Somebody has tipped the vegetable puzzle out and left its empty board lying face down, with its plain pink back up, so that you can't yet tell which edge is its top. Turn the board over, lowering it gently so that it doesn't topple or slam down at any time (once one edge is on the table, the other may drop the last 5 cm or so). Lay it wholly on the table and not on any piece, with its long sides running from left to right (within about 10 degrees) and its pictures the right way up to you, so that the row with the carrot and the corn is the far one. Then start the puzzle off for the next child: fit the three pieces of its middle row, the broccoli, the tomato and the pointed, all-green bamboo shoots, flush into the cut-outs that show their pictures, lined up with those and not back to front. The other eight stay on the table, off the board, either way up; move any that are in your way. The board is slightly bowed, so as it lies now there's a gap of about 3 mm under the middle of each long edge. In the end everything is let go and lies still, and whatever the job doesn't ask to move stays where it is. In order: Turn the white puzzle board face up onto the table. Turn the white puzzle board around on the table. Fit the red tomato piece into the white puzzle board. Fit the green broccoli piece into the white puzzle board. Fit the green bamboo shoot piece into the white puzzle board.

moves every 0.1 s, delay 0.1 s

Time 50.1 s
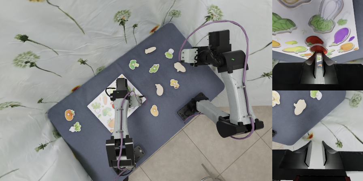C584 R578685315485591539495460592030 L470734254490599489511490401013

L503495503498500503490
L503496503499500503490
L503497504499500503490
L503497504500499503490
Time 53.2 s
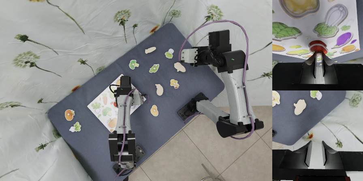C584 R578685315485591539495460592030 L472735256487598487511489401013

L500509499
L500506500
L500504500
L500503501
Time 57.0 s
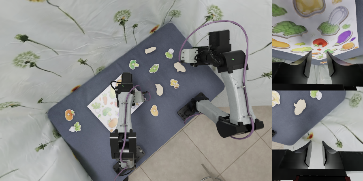C584 R578685315485591539495460592030 L473730259486598487512488401046

L498475489
L498484489
L498487490
L498487492
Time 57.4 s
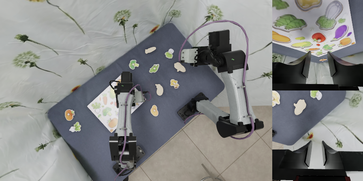C584 R578685315485591539495460592030 L473726258486598486512487401049

L498488494
L498491497
L498496498
hold
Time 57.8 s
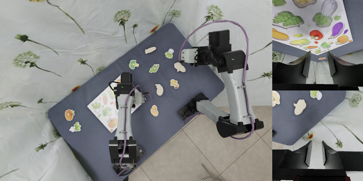C584 R578685315485591539495460592030 L473723257486598486512487402049

hold
hold
hold
hold
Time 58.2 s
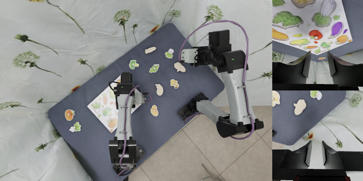C584 R578685315485591539495460592030 L473722257486598485511487402049

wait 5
R492502500499499501500 L496498496502498500500
R485505500498498502500 L493495491503496500500
R472510501496496504500 L488490482505492499500
R461516502495494506500 L485489474506490499500
R459519502494495507500 L485491473507488498500
R456520502493495508500 L484492474508487499500
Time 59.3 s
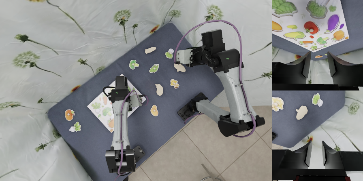C584 R571687315481592536490462592030 L468717251488599489518491402049

R454519502493495509500 L484492475509487499500
R451520502493495509500 L484492474509486499500
R463516501494497508500 L489496483507489499500
R463516500494497508500 L489496483507489499500
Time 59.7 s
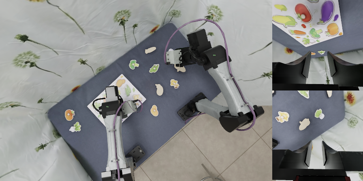C584 R559693316474592529485467593030 L462712241489599495530499405049

R460517500493496508500 L488497480507489499500
R453522499491494508500 L484495473508487499500
R462518498492495507500 L488496482507489500500
R462517499493496507500 L488495483507490500500
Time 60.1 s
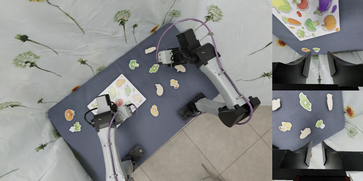C584 R548698316468592522482471594030 L457707233490599501541505409049

R459517499493495508500 L487496480506489500500
R452521498491494508500 L484494474507487500500
R462517499492495506500 L488496480506490501500
R461514499493496507500 L489496480505492501500
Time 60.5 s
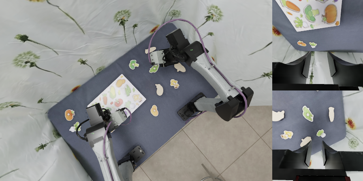C584 R538704316464592514478477595030 L451702226487599508551514415049

R457512500493495508500 L488497477505491500500
R450515501492494508500 L483494472505489501500
R458510501494495507500 L488497478504492501500
R459511501494495507500 L490497479503494501500
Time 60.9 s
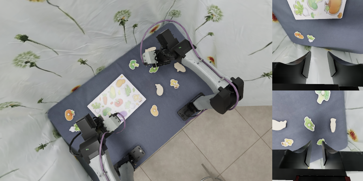C584 R528710316461592506474483595030 L445697219483597514561522424049

R457511500493495508500 L489497477503493500500
R450515501492494508500 L484494471504490501500
R459513498492495506500 L489497479503493501500
R459513497492495506500 L489495481504494502500
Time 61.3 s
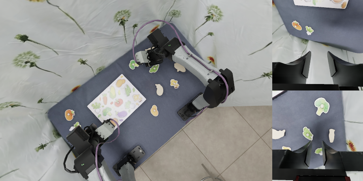C584 R518716317457590499470487594030 L440693210478596517568528432049

R457513497492495506500 L486494480504494502500
R451518498490494506500 L481491474506491503500
R462515496491495505500 L485493483504494503500
R465516495491496505500 L486490487505496504500
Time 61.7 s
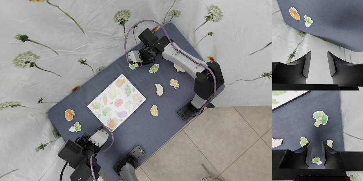C584 R507721318455589491465492593030 L435690200473595518575532442049

R468513494492496505500 L485489490505497504500
R465514495492496505500 L482487487505495505500
R468515494492496504500 L483487489505496506500
R476511493493497503500 L488491496504498505500
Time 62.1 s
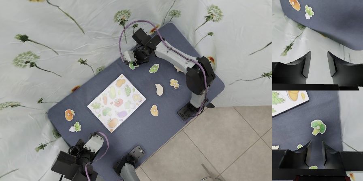C584 R500726318453587485462495592030 L432687194469593518578536448049

R481510493494497503500 L489492499504499504500
R484509493495498503500 L489492501504499504500
R484511494495498502500 L489492500504499504500
R484512494495498502500 L489494501504499504500
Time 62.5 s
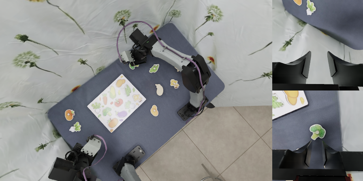C584 R497728318453586483461497592030 L430686191467592519579538451049

R485512494495498502500 L489494501503499504500
R486508493495498502500 L490494502503500504500
R487508493496498502500 L491495504503501503500
R488509494496499502500 L492495505503501503500
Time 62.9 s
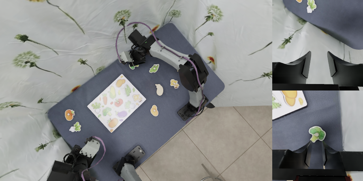C584 R496731318453586481460498592030 L429685190466592519579539453049

R490508493496499502500 L493496506503501503500
R491508493496499502500 L493496506502501503500
R492508492495499501500 L493497506502501503500
R493508491495499501500 L494497505502501502500
